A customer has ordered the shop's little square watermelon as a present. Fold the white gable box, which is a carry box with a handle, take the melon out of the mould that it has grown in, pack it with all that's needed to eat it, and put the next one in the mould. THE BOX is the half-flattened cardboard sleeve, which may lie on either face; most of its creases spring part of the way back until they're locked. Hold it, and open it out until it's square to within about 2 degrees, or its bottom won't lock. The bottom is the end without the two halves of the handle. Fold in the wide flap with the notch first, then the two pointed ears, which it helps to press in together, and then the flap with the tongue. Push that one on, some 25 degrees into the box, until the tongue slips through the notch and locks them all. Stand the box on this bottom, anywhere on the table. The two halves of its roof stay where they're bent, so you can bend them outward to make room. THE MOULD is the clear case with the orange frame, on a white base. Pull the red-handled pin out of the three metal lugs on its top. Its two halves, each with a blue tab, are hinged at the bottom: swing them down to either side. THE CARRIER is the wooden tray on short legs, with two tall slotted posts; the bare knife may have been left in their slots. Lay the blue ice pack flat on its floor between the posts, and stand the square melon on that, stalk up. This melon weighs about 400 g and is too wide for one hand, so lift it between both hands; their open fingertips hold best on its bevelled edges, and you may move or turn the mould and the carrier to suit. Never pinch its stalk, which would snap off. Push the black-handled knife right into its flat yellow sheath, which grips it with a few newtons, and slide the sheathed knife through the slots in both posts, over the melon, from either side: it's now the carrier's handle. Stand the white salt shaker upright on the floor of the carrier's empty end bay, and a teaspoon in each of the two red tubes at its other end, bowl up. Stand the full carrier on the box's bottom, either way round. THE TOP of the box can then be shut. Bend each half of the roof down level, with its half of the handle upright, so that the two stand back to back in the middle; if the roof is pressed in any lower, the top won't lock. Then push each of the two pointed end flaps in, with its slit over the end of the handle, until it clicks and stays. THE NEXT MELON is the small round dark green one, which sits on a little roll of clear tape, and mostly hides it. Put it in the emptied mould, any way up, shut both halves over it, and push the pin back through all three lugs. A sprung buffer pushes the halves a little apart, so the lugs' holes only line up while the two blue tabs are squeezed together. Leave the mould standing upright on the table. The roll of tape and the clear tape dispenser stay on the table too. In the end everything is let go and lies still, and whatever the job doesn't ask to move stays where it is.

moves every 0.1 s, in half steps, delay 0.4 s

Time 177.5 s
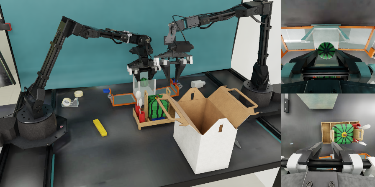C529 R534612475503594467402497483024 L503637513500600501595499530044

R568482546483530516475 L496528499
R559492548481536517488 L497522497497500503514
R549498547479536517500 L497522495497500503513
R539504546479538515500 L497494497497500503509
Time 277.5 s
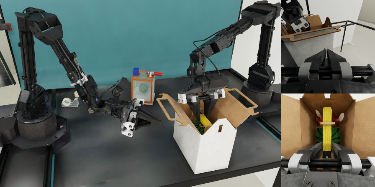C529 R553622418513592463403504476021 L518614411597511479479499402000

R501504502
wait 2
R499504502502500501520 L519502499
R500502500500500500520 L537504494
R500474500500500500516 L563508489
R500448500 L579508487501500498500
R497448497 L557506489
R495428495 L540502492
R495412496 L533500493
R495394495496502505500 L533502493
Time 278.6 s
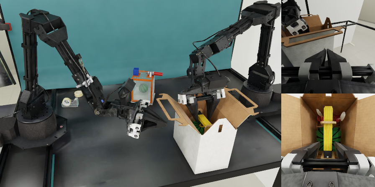C529 R554622419514592464403505476039 L524615409597512479479499402000

R495418496 L526500497
R501420498496506507500 L517498499
R501412502495510509500 L510498501
R504408501493510510500 L508498500
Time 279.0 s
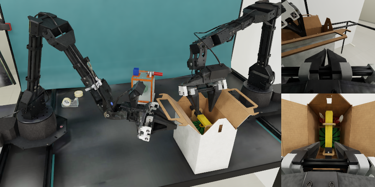C529 R554611419515592465403507476039 L532616408597511479479499402000

R509422507489518518460 L506496500
R514440510485530523460 L506496500
R519456514482534526475 L504498499
R523466515480534526495 L504498499
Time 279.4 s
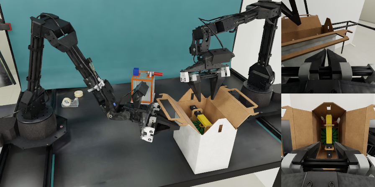C529 R554600420512592464402505480039 L533616408597511479479500402000

R525470513478532525500
R525472513476532525500
R523472513474532526500
R523474513472530525500
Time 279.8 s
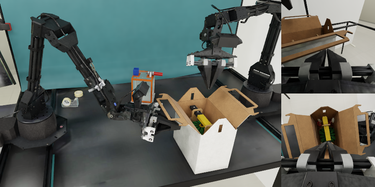C529 R555593423494590457400492497000 L533616408597511479478500402000

R523474513470528525500
R523476513469526522500
R523476513467524522500
R523474515467522522500
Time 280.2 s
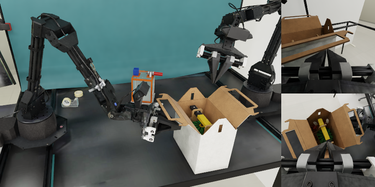C529 R560588427469579448405478522000 L534616408597511479479500402000

R523476515465522521500
R523476515463520521500
R521476514461516522500
R523476515461514520500
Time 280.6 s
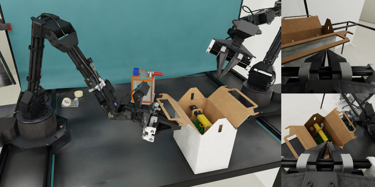C529 R564584431451564441413471541000 L534616408597511479479500402000

R525478515458512517500
R529480514458510517500
R544498512467500514500
R561518511479492509500
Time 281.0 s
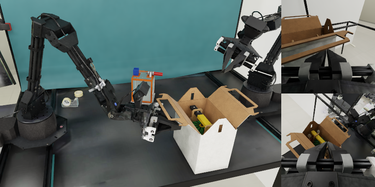C529 R568580435436542435423472558000 L534616408597511479479499402000

R556524507486490504500
R554536501502484499500
R555548495516480496500
R548546493518480495500
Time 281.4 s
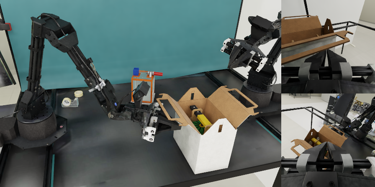C529 R576579439432523430426478564000 L534616408597511479479499402000

R548550493522478496500
R552558494527476493500
R541546493521480493500
R533552495510488493500
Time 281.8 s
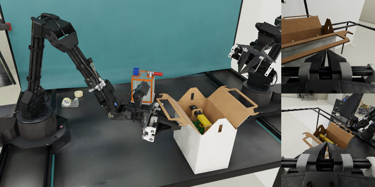C529 R586586440440526424420476555000 L534616408597511479479499402000

R528566495504492493500
R523556494502494492500
R501538498487506494500
R479528500475518493500
